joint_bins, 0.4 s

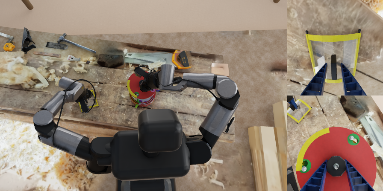R joints -114 -59 93 -113 87 -46 117, 396 14 217, 27 42 -87, 84 -55 0, 37. L joints -65 85 -78 -93 -86 -63 46, 365 401 46, 0 1 -100, -34 94 1, 29. Camera -14 33 1271, 30 -2 -95, -5 -100 1

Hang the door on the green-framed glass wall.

128 128 128 128 128 128 128 0 128 129 127 126 127 130 126 0
